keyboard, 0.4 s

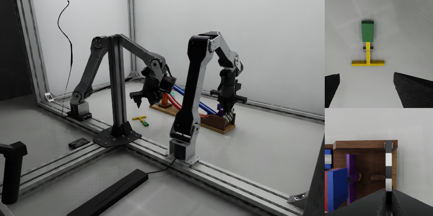R 289 409 1006, 10 99 11, 72 0 -69, 6. L -81 398 1071, -22 87 44, -90 0 -44, 63. Camera 500, 0 36 93, 100 0 0

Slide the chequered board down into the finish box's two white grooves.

R> d1 w1 z21 L> x1
